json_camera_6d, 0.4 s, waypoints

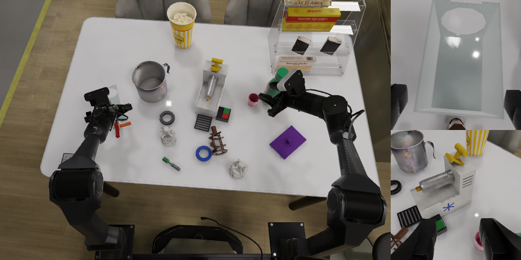R 232 -122 849, -62 -34 71, 69 -67 28, 38. L -312 -68 984, -20 -18 96, 94 -31 14, 89. Camera 978, 1 -38 -92
{"right": {"position": [0.232, -0.122, 0.849], "rotation": [-0.377, -0.660, -0.650, 0.688, -0.669, 0.281], "gripper": 0.038}, "left": {"position": [-0.312, -0.068, 0.984], "rotation": [-0.268, -0.934, -0.235, 0.941, -0.306, 0.142], "gripper": 0.089}}

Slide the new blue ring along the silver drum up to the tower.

{"right": {"position": [0.232, -0.122, 0.849], "rotation": [-0.377, -0.660, -0.650, 0.687, -0.670, 0.281], "gripper": 0.038}, "left": {"position": [-0.243, -0.053, 0.916], "rotation": [-0.589, -0.806, -0.052, 0.802, -0.591, 0.082], "gripper": 0.090}}
